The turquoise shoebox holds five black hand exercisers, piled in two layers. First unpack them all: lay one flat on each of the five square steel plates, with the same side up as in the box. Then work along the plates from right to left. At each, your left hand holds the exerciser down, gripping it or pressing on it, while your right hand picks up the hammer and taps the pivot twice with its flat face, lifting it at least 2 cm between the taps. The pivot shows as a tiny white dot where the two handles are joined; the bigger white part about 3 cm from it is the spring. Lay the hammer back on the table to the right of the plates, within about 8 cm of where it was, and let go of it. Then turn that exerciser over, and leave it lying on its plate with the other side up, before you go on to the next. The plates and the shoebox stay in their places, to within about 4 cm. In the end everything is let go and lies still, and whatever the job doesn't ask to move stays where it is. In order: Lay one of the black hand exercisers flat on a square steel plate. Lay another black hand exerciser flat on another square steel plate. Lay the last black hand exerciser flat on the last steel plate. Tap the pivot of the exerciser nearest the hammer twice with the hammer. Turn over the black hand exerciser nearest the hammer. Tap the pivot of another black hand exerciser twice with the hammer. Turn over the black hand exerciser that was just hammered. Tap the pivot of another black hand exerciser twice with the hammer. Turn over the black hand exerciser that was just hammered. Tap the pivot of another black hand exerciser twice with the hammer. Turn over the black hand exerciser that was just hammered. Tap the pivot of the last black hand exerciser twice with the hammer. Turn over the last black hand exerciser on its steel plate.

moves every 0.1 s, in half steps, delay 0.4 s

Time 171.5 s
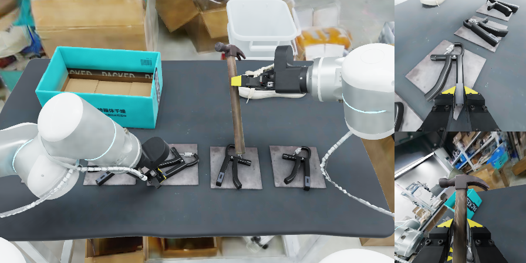C551 R528649415415537536552563558027e641576289 L479710378536590525555501417016e357595301

R524520512495502495490e499498504
R548542523488504489490e498498508
R577566532482506481490e497500512
R602584540479508477490e496500516
R626600539476512472490e496498518
R648614536471516467490e496498519
R666618530470518462490e496498519
R680618521470520460490e495500521
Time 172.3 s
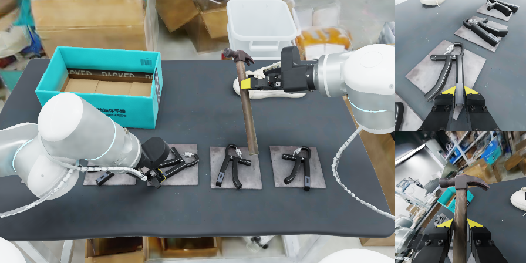C551 R538658420420549534559562551027e641575291 L479710378536590525555501417016e357595301

R688612512471524458490e496500519
R686600504473524459490e496500518
R672584494476522462490e496500518
R650566491481520467490e497498514
R617546490485516474490e497500512
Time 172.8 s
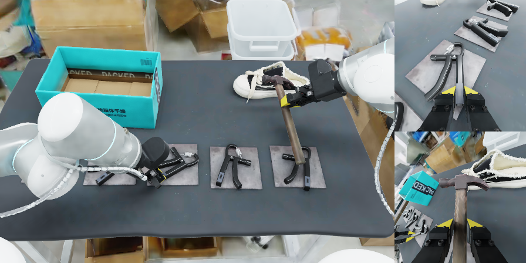C551 R575684427444578528583549527027e640575295 L479710378536590525555501417016e357595301

R574530492491510484490e498500508
R531514497495504493490e499500504
R509506498
hold
hold
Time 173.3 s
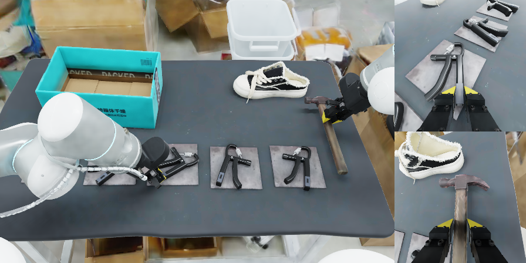C551 R609699426472594520596527507027e639575298 L479710378536590525555501417016e357595301

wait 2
R500514500
R500526500
R498528498498500502490
R499530496
R502530498
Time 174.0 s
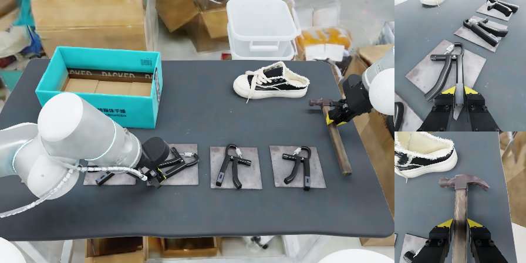C551 R613701426475595519597524505027e639575299 L479710378536590525555501417016e357595301

R502526498
R501520496
R500512498
R502508498498500500517
R500506498498500500517
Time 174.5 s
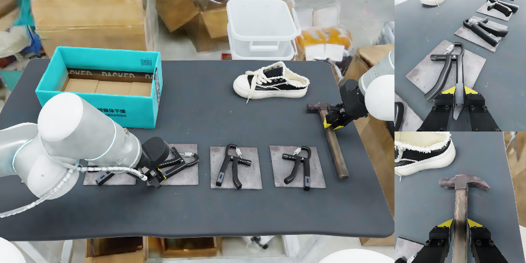C551 R612707426475595519597525504027e639578301 L479710378536590525555501417016e357595301

R500502500500500500514
hold
hold
R498504498
R498504498
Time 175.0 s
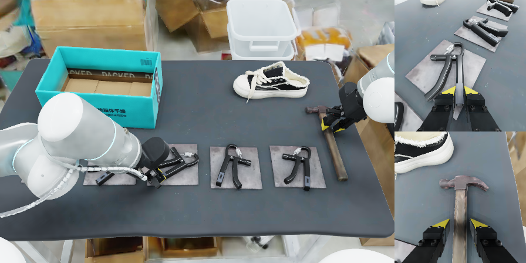C551 R613709426475595518597525504040e639579302 L479710378536590525555501417016e357595301

R500472498 L500476500
R500442498 L500452500
R497440503503498505524 L504448499495498485490
R491458504506496510524 L508460494491496469490
R488478499503496513515 L496478489486490464490
R490480500503496515500 L491486484483488465490
R493476505505496513500 L493482486485490468490
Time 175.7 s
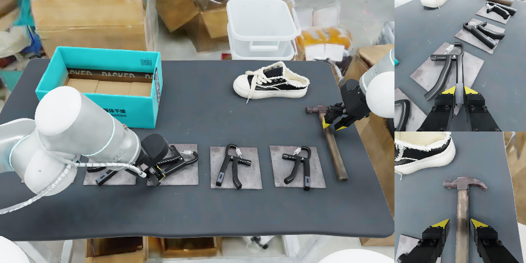C551 R612703425474595517597525504047e639577300 L479705377537590523555499416016e356593298

R495474503505496513500 L495480487485490466490
R494474501505496513500 L497478487485490466490
R493476503505496513500 L497480487485490466490
R493476503503496513500 L497478487485492466490
R493476503503496513500 L496478489485492466490
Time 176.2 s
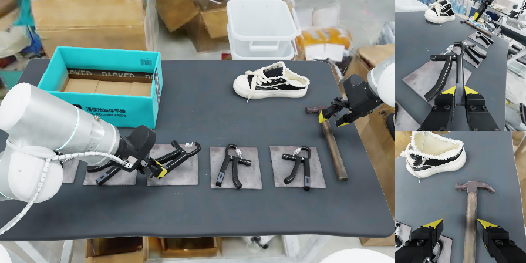C551 R609699424464592518593535509066e641580295 L481698375559579517554476420016e352606282

R495474505505496513500 L495478493485490466490
R495476503505498513500 L495478493485490466490
R496476501503498513500 L495478493485492466490
R494476501503496513500 L494478492487492466490
R493476503505496513500 L493478494487490466490
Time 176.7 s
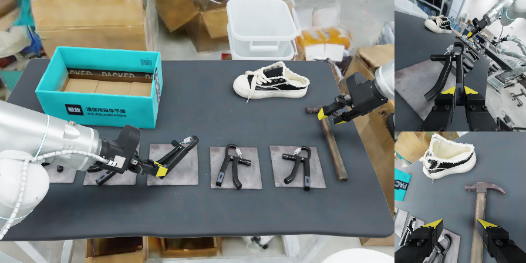C551 R606694423452586518587546516066e644586291 L483691371581557511546449428016e353624264

R495478503505496513500 L495478493485490466490
R496478501503496513500 L496480491485492466490
R496476501503498513500 L498480491485494466490
R495476503506498512500 L498480491485492466490
R496478501505496513500 L498480491487492466490
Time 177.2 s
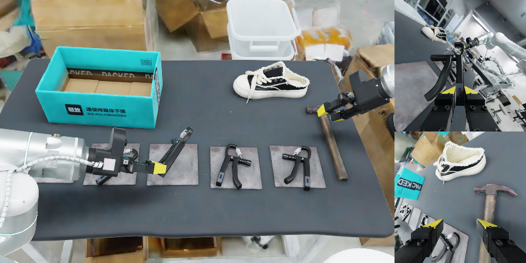C551 R603689422441579517581556520066e645592288 L483684369594531511531428437016e358637251

R498486502502498509500 L497492493492496480490
R505492505 L497504497495498495490
R503494505 L496502501
R502496502
hold
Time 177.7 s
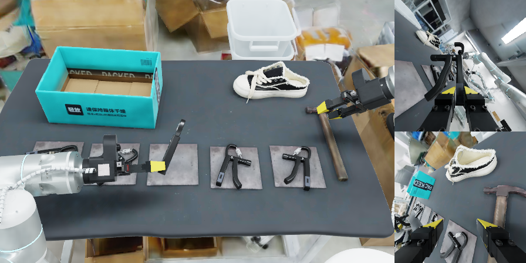C551 R600685421432572516573563525066e645596287 L484678366599505514511416447016e364647243

hold
R466508494501494506500e499508504
R377530474505482524500e500534510
R262550439510470547500e496568518
R310546442502476535500e497554514
R269534414502472544500e491566521
R208494394512470562500e487586522
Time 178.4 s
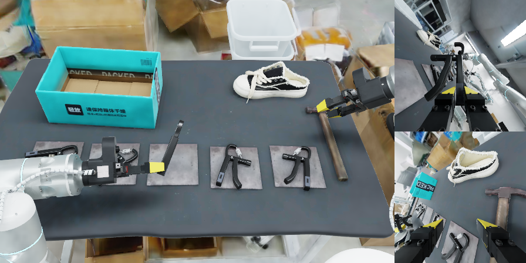C551 R599684421431570517572565526066e645597287 L484678366599504514511415448016e365648242

R271502400504476546500e488570518
R271476382503476548500e483568521
R274436384509484558500e479574518
R328460399499486541500e482560514
R365458407499486531500e484544515
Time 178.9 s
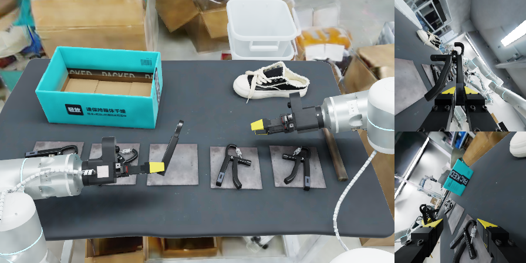C551 R546689408406535506534582546066e644614290 L483678366599504514511415449016e365648242

R416460446503496523500e488532508
R439476453498494516500e490524506
R480496481
R500504500
hold
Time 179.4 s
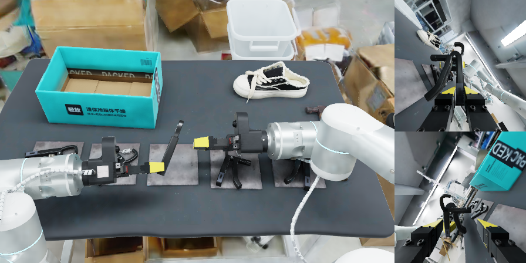C551 R499678384400497493494586551066e640628294 L483678366599504514511415449016e365648242

hold
hold
hold
hold
hold
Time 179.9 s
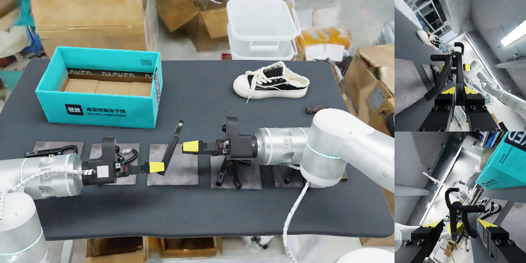C551 R494676380401493491489586551066e639631295 L483678366599504514511415449016e365648242

R488496497
R476494497502502500500
R475492494
R472494489
R470498495
R473498494
R481496494
R488498497
R494500499500502500460
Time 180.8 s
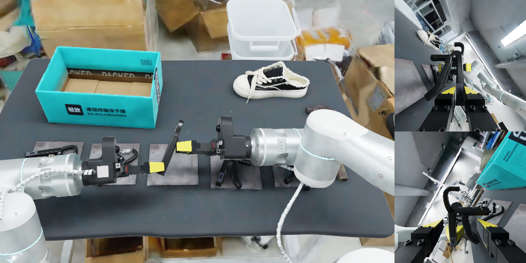C551 R489675379401492493490585552066e638632296 L483678366599504514511415449016e365648242

R496500499500502500460
R498500498500500500460
R500500498500500500460
R500500498500500500460
R500500498500500500460
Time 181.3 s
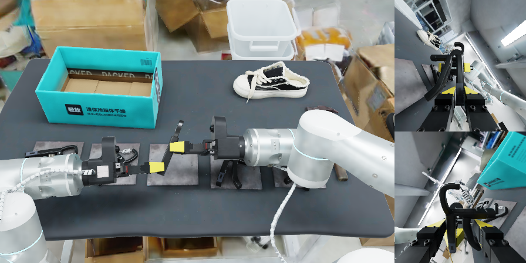C551 R486675379401492493490585552051e638632298 L483678366599504514511415449016e365648242

L502500500502500500518
L502500500502500500518
L500500500500500500514
hold
hold
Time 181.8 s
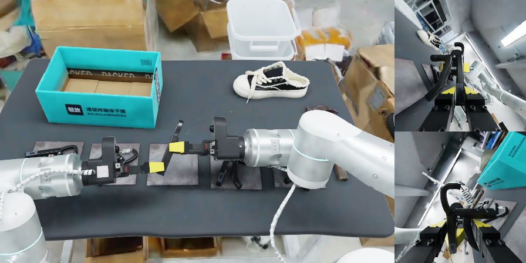C551 R486675379401492493490585552047e638632298 L483678366599504514511415449017e365648242

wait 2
R510500502499500494490 L488500497
R520502503497500487490 L476500497
R520500503497500487490 L472502498
R505504503497498479490 L469504501
R495512503493498470490 L470502497
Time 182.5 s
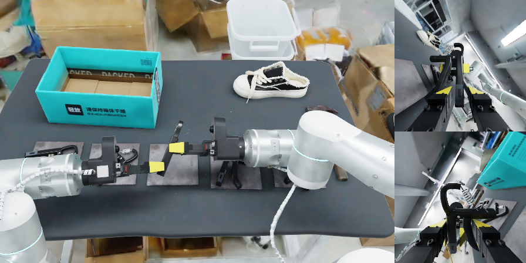C551 R486675378401493493490585551047e638631298 L483678366599504514511415448031e365647241

R488510499492496463490 L466502498501498504500
R483508494492496463490 L466502498504498509500
R483510494492496463490 L467502503504500517500
R481512494492494465490 L470498507505500522500
R482514496492494463490 L471494512507500522500
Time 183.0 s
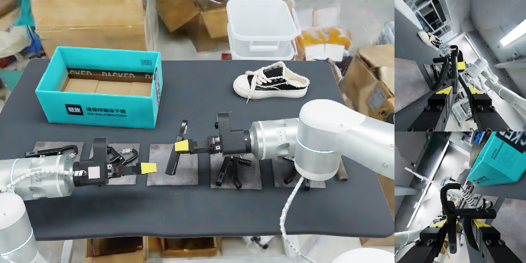C551 R490678381401512494508589546047e639615303 L478678365599504514511415448031e364644239

R484514498492496463490 L475492511507500522500
R484514498494496464490 L475494511507500524500
R482514498494494464490 L475492511507502524500
R484516500492494463490 L475490509507502522500
R483516504492496465490 L475490511507500522500
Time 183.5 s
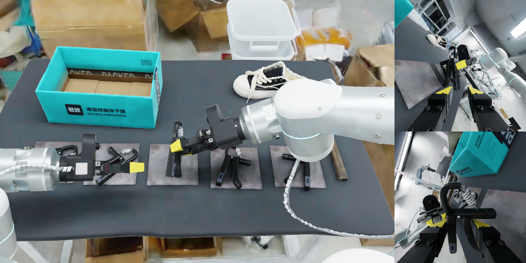C551 R489683382410543491537585537047e632587319 L470679366597519515524420446031e360636238

R486516509492498465490 L475490511507500522500
R486514509494498466490 L475490511507502522500
R483514511494496464490 L475490511507502524500
R483516511492496463490 L477488511507500524500
R481516512492496465490 L477486509507500522500
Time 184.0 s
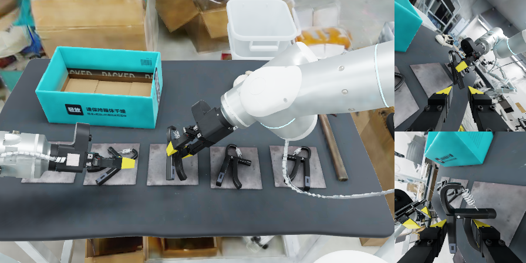C551 R488687383426566486560574531047e615564331 L463678369592536516538428442031e357626240

R482514516494498466490 L478486507507502522500
R481514518494498466490 L477486509507502524500
R480514516491496467490 L477486511507502524500
R479516518491498467490 L479484510507502522500
R479516522493500468490 L479484510507500522500
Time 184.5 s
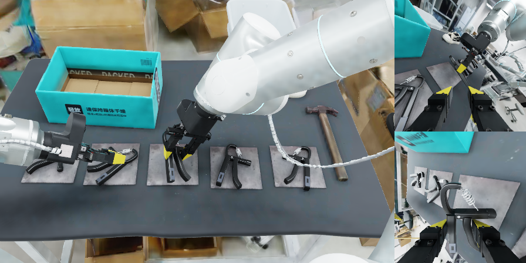C551 R487693384455586477583550525047e589548340 L456677371582554519553442438031e354612241

R477516521493498468490 L479482510507500524500
R475516519493498468490 L482482508507502524500
R472518522493500468490 L482480508507502522500
R473518520491500467490 L482480508507502522500
R472522516495500485490 L484482507506502520500
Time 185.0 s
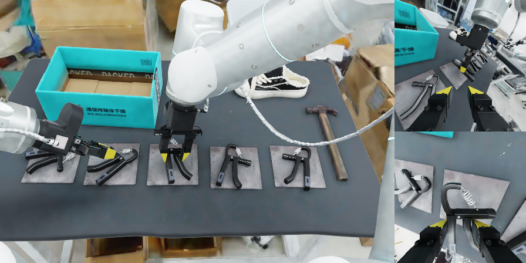C551 R487699386485594469595522523047e570547348 L449674374569569522564457436031e353600243

R470524514 L488482506504502517500
R488528506 L490484506505500515500
R498526500 L486482507506500520500
R500518498 L485480505505502522500
R502508502500502500520 L493484505505502513500
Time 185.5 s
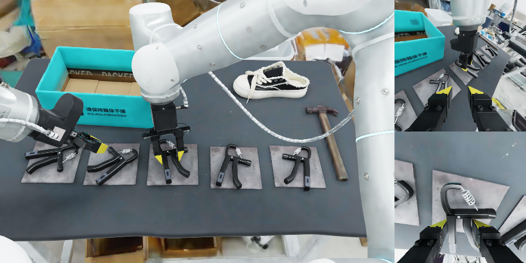C551 R485704389509593463597500523047e557556356 L444670376555579526570473434031e354587244

R502504502500502500520 L502492502
R502504502500500500517 L504500499
hold
hold
hold
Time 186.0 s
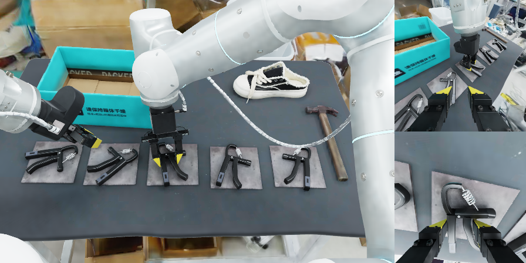C551 R484708389508593463597501523056e556559357 L440667377544585529573485433031e356577246

hold
R500472500 L482478506502500509500
R500444500 L462456512504500519500
R497420505502500500476 L448434521507500524500
R494412507502500500476 L448428523509500525500
R493444503502500500486 L465452517507500514500
R493476503 L486478509503500505500
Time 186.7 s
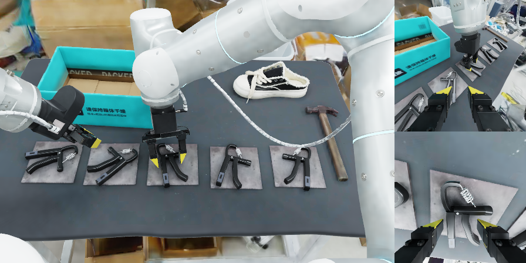C551 R485706389508592463597500522066e557558357 L439665377541587529573488433031e357575245

R498496498 L496498501
hold
L498498502
hold
hold
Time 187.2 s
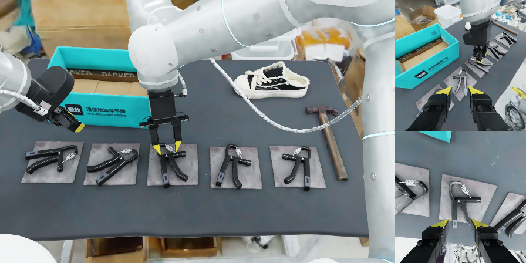C551 R484694390508593464597500522043e559551353 L431655380530590532574500433031e361564243

R506492512e506500499
R523478544505500503500e520496494
R551456592510500509500e542490487
R590434634516502510500e565486478
R635420664520506511500e586490473
R680418673520510511500e605498465
R729428665518516512500e620512460
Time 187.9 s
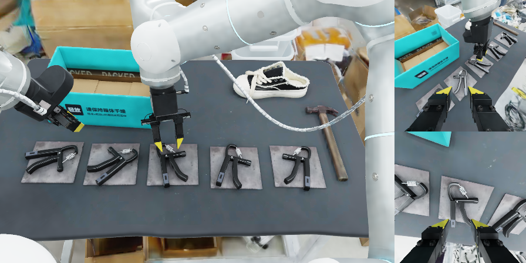C551 R486691393507593465597502524043e563551352 L431655380530590532574500433031e361564243

R769452642513520513500e629528456
R689480580507516506500e580520471
R701504552503516505500e581532469
R736534528499512512500e603558462
R799566511497522514500e622580450
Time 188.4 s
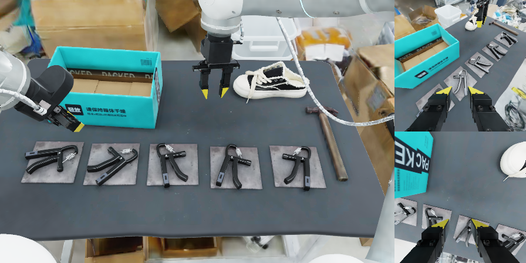C551 R516674426495597477597510523043e583551346 L431655380530590532574500433031e361564243

R703548501497518505500e576548466
R671570470492516506500e562554469
R662596447491508510500e567572466
R684618423487514511500e573582457
R648598429490514508500e553564465
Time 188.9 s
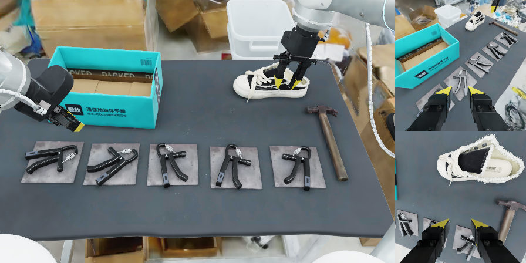C551 R576677439482597481597520511043e610564336 L431655380530590532574500433031e361564243

R585566452493508505500e530538478
R536530477e512516492
R511506496
R502500500
hold
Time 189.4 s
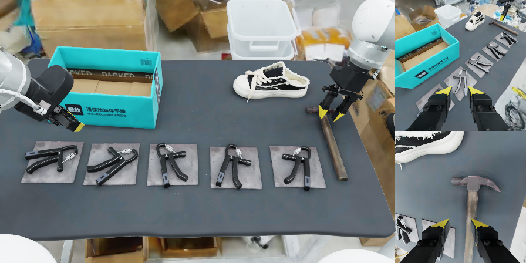C551 R610698426472593476596529502043e624579328 L431655380530590532574500433031e361564243

hold
L495522503e494508507
L490576508500496500500e480534526
L495648503498494500500e464566551
L516700485495496497500e457588570
L539712464493502496500e462594577
L552688450492506498500e472584569
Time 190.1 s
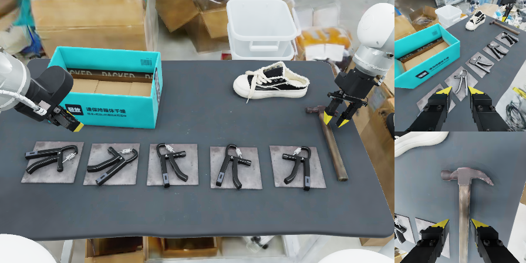C551 R613701424472593475596530501043e625581328 L430657382529590534574501433031e360566245

L545628457494506499500e484556550
L524560475e494524525
L506520491
L502504498
hold
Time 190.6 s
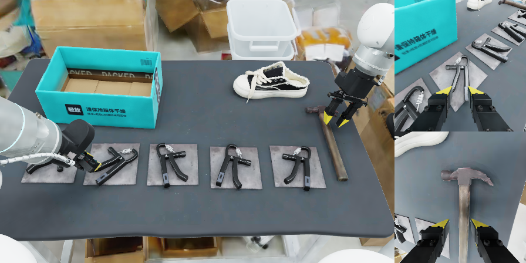C551 R613701424472593475596529501043e625581328 L435697378529590534575501434031e353584257

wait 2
R500506500 L502508498
R500512500 L502512498
R498518500 L502514498
R498518500 L500512498
R498516498 L500512498
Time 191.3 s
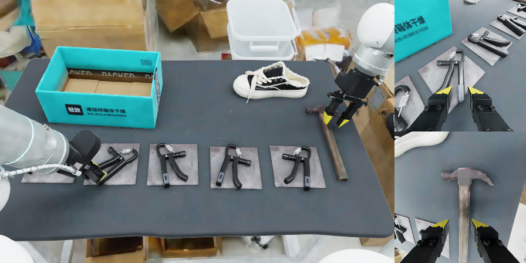C551 R613701424472593475596529501043e625581328 L437702376529590533574500433031e352587260

R500514498 L500510500
R500510498 L500508500
R500510500 L500506500
R500510500 L500508500
R500510500 L500508500
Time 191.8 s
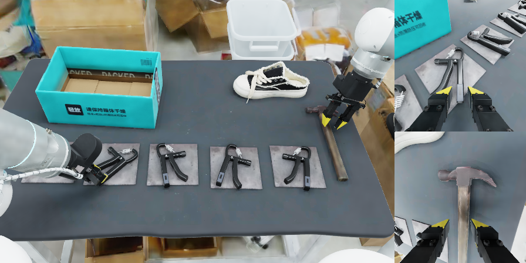C551 R612704424472593475596529502043e625583328 L437705376530590533574500433031e352588261

R500508500 L500508500
R500508500 L500506500
R500508500 L500506500
R500508498 L500506500
R500508500 L500506500
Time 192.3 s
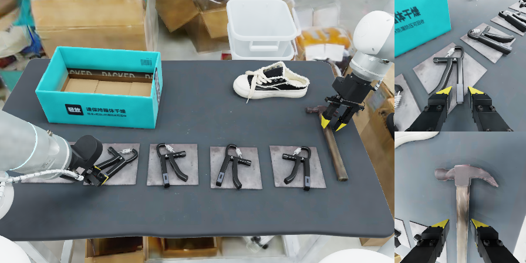C551 R612706424472593475596530502043e625584329 L437707376530590533574500433031e351590261

R500508500 L500506500
R500508500 L500506500
R502508498 L500506500
R502508498 L500506500
R500508500 L500506500
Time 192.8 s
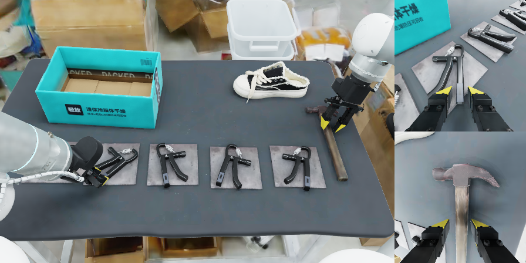C551 R612707424472593475596529502043e625584329 L437708376530590533574500433031e351590262

R500506500 L500508500
R500506500 L500506500
R502504500500502500460 L500504500500498500469
R502502500500502500460 L500502500500498500469
R500502498500500500471 L502500500500500500481
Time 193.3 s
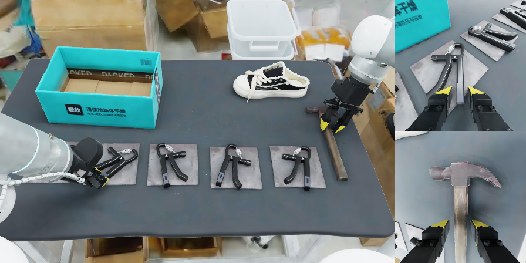C551 R612709424472593475596530502043e625585329 L437709376530590533574500433031e351591262

R500502498500500500474 L500500500500500500485
R500502500500500500474 L500500500500500500486
R500502500500500500474 L500500500500500500486
hold
hold
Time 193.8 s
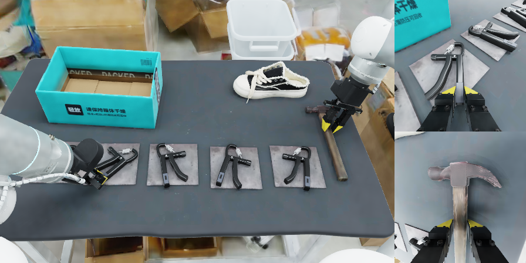C551 R612709424472593475596530502028e625585329 L437710376529590533575500433016e351592262

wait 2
R500480500
R498460500500500498490
R490448500510492492490
R479448501520482486490
R464458488522476485490
R455470481520476486490
R456478478518476486490
R461478481520476486490
R461478481520476486490
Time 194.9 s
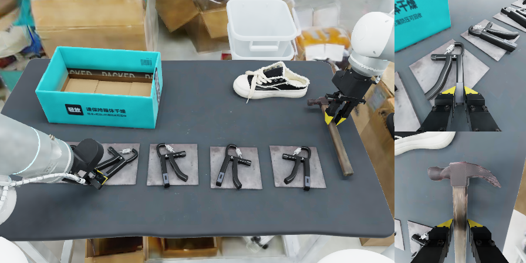C551 R612701426481597483597521510028e626576324 L437710376529590533574500433016e351592262

R464480479518478484490
R466484478518478484490
R464486477518478484490
R468486476518478484490
R470486479518478484490
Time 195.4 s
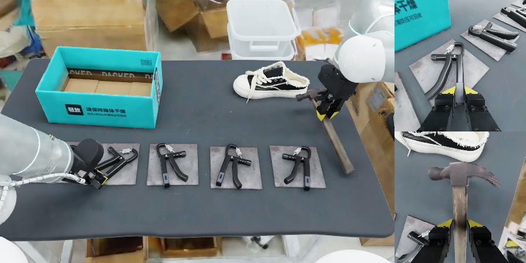C551 R604694425497600500595503532028e628564313 L437710376529590533574500433016e351592262

R482494479510488492490
R496504481
R506502493
R503496503
R502496502
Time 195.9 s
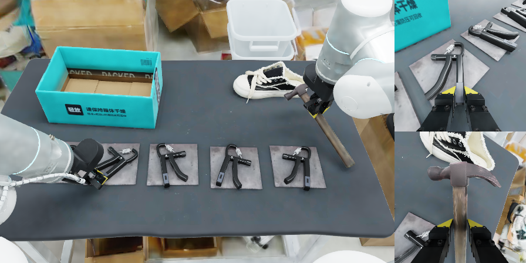C551 R597689423509598518586483547028e626554307 L437710376529590533574500433016e351592262

R502496502
R502496502
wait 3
R493496505499498496490e494496507
R475488511499490487490e481486522
R445478518500480475490e459474544
R411472523501470461490e436466563
R377472525503462451490e415464583
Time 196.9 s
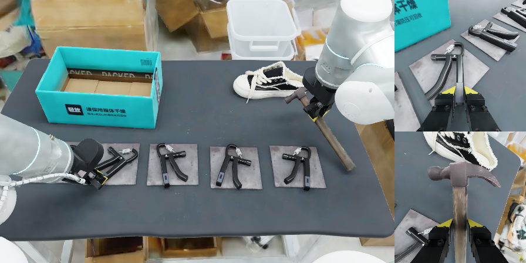C551 R597690422510598518586483548028e625552307 L437710376529590533574500433016e351592262

R345476524506456446490e398468596
R321482520513450445490e382478602
R296492513518446447490e369492605
R279504496524442450490e363508606
R259518477528440459490e362528602
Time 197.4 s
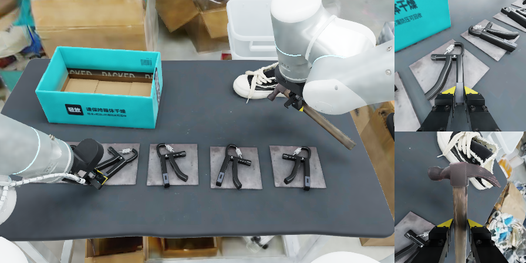C551 R583682428537590525566456561028e612546319 L437710376529590533574500433016e351592262

R249534450529440474490e367548595
R250544426530442486490e377564587
R265546405527448500490e392576576
R285546389521452509490e410584563
R315536386517460516490e429584551
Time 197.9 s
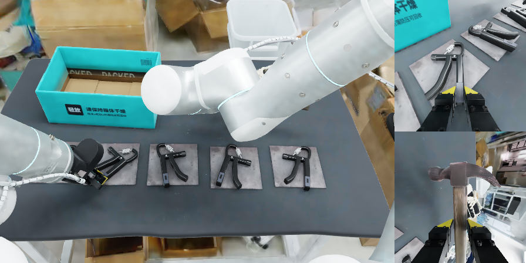C551 R536678431551557564510422562028e581546342 L437710376529590533574500433016e351592262

R350528392514468522490e445580541
R384520408509476523490e462570532
R420512428504484517490e475554521
R455506455502492511490e487534513
R480502479e495516505
